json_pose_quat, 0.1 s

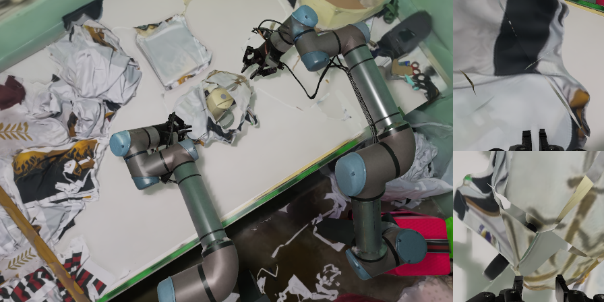R 827 -155 221, 4 61 -79, 79 47 40, 36. L 773 144 175, -5 -68 -73, -78 48 -39, 10. Camera 466 179 1518, 12 -8 -99, -53 -85 1
{"right": {"position": [0.827, -0.155, 0.221], "rotation": [0.127, -0.421, -0.847, -0.299], "gripper": 0.036}, "left": {"position": [0.773, 0.144, 0.175], "rotation": [0.182, 0.396, -0.842, 0.319], "gripper": 0.010}}

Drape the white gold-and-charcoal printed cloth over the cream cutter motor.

{"right": {"position": [0.827, -0.168, 0.239], "rotation": [0.125, -0.421, -0.847, -0.299]}, "left": {"gripper": 0.000}}
